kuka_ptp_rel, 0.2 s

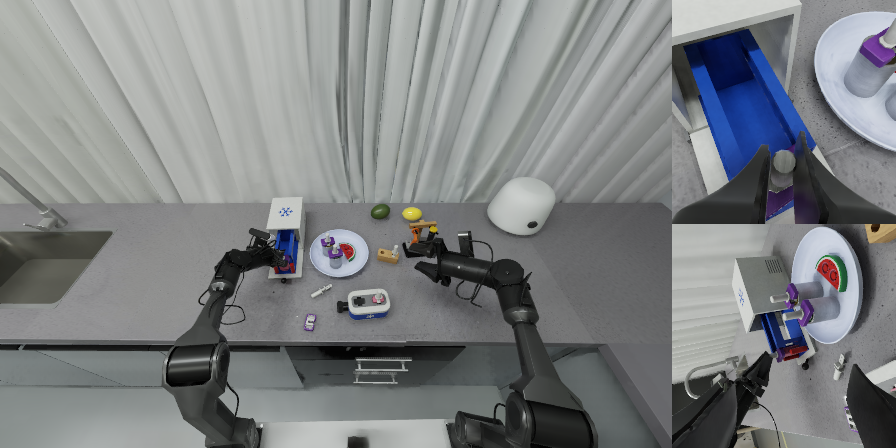R joints -12 78 -71 64 62 13, 356 -184 236, 58 70 -43, -30 -31 -90, 60. L joints 4 98 -79 -44 38 55, 471 228 116, 66 -35 -67, -46 -89 1, 13. Camera -64 31 822, 69 0 -73, -2 -100 -2

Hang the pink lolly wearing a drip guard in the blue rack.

R: GRIP(60.5)
L: PTP_REL {A1 0.15, A2 1.84, A3 -2.59, A4 0.34, A5 1.16, A6 0.09}
L: GRIP(0.0)
